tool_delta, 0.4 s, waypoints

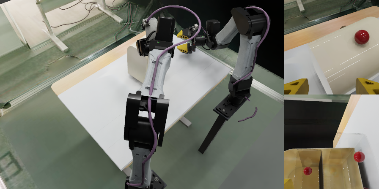R 204 710 892, -98 15 10, 16 98 8, 78. L 21 538 659, -29 53 80, 94 1 34, 43. Camera 816, 0 80 60, 100 0 0

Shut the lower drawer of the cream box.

R489494509512492506500 L517525517498509501499
